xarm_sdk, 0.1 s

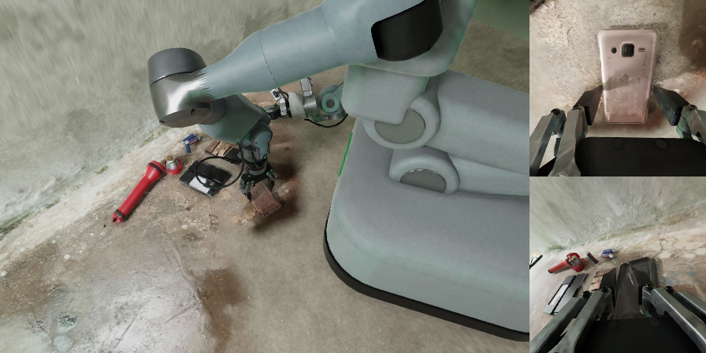R 392 -184 68, 91 25 -33, 9 -89 -44, 22. L 255 65 20, -6 -6 -100, -64 -76 8, 69. Camera 3 780 1019, 20 -61 -77, -95 -32 0
right.set_servo_cartesian([391.6, -184.0, 68.3, -126.6, -56.6, -42.8])
right.set_gripper_position(180)
left.set_servo_cartesian([255.4, 64.5, 20.5, 175.4, 0.5, -40.0])
left.set_gripper_position(575)

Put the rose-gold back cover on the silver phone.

right.set_servo_cartesian([391.5, -184.1, 68.2, -126.7, -56.5, -42.8])
right.set_gripper_position(185)
left.set_servo_cartesian([255.4, 63.5, 18.6, 175.4, 0.4, -40.0])
left.set_gripper_position(519)
